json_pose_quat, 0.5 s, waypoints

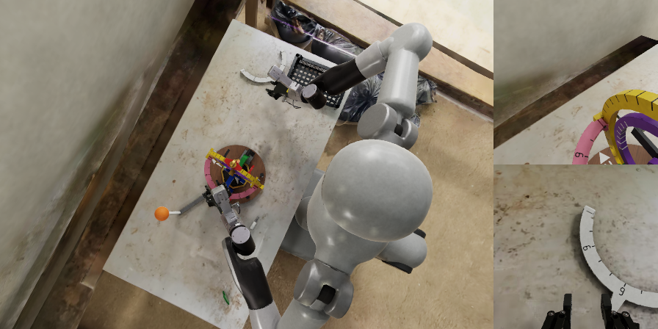R 377 -381 68, 69 -15 -71, -14 -99 7, 31. L 399 105 238, 68 -45 -57, -60 -80 -8, 35. Camera 256 127 1434, 6 -12 -99, -91 -42 0
{"right": {"position": [0.377, -0.381, 0.068], "rotation": [0.059, 0.922, -0.053, 0.379], "gripper": 0.031}, "left": {"position": [0.399, 0.105, 0.238], "rotation": [0.112, 0.835, -0.297, 0.450], "gripper": 0.035}}

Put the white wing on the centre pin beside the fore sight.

{"right": {"position": [0.432, -0.394, 0.059], "rotation": [0.075, 0.928, -0.049, 0.361]}, "left": {"gripper": 0.036}}
